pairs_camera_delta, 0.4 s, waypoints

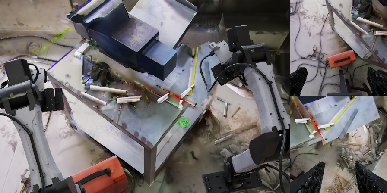R 270 -79 1040, -7 13 99, 86 -49 13, 52. L -316 21 933, -8 8 99, 99 -14 9, 94. Camera 1106, 0 -52 -85

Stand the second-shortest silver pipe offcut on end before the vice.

R: position x=-60 y=+8 z=+50 rotation rx=-2.8 ry=-1.5 rz=-30.6 grip=-7
